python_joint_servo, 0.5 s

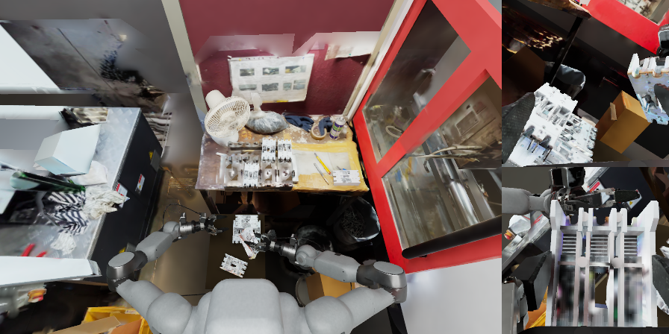R joints -16 29 -70 105 88 15 -24, 346 17 -19, 30 93 -22, 67 -37 -64, 75. L joints 15 -37 64 -66 -91 -14 68, 434 128 -46, 16 -98 -10, -81 -19 55, 96. Camera 65 -26 1229, 49 3 -87, 1 -100 -2
right.servo_j([-0.277, 0.512, -1.228, 1.835, 1.541, 0.263, -0.421])
right.gripper.move(0.075)
left.servo_j([0.265, -0.640, 1.113, -1.148, -1.596, -0.244, 1.192])
left.gripper.move(0.096)

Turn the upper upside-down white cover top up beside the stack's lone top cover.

right.servo_j([-0.491, 0.865, -1.020, 1.239, 1.951, 0.315, -1.111])
right.gripper.move(0.035)
left.servo_j([0.598, -0.746, 0.956, -1.132, -1.954, -0.298, 1.339])
left.gripper.move(0.097)
